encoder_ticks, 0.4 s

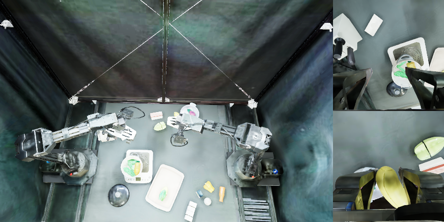R joints -26 13 8 -12 61 -100, 226 -94 115, 23 5 -97, 16 98 9, 33. L joints 22 -12 17 -3 85 -49, 97 203 215, -4 -1 -100, -32 -95 2, 60. Camera -218 4 1217, 43 -2 -90, 1 -100 3
1755,2195,2142,1911,2738,912,33,2303,1916,2241,2019,3014,1490,60

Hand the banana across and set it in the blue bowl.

1614,2179,2194,1991,2666,732,0,2255,1846,2257,2043,3068,1501,59
